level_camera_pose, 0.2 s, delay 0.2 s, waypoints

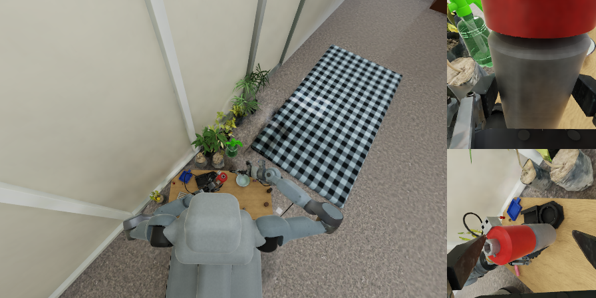R 95 1231 400, -76 60 26, 65 73 21, 100. L -1 1372 375, 69 38 61, 60 16 -78, 70. Camera 1557, 2 91 42, 100 -2 0
R524808350424560526565573521100 L500843344569538561560516422070

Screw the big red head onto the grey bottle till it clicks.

R535822341429560537568542561100 L505852335573525564566500425029
